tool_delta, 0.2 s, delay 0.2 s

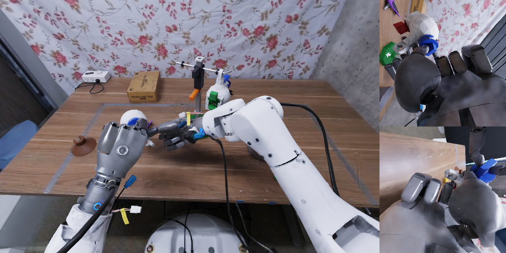R -143 399 337, -94 17 -29, 0 -86 -52, 28, tips -40 -142 235, -39 -178 235, -13 -138 139, 5 -143 129, 24 -148 124. L -152 344 319, -22 40 89, 18 -88 44, 11, tips -51 157 221, -51 176 222, -25 148 130, -6 152 122, 12 163 111. Camera 538, -1 73 69, 100 1 0

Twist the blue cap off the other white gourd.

R500500492500500500505m500500500 L500500500500500500489i500500500
